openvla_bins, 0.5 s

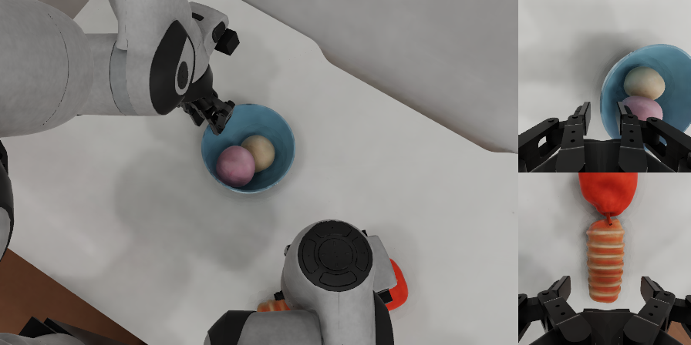R 68 183 889, -1 33 94, 31 90 -31, 80. L -82 -83 998, 18 44 88, 83 41 -37, 30. Camera 1010, 0 -32 -95

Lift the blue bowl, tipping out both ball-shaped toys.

128 128 128 128 128 128 242 130 133 137 128 128 128 1
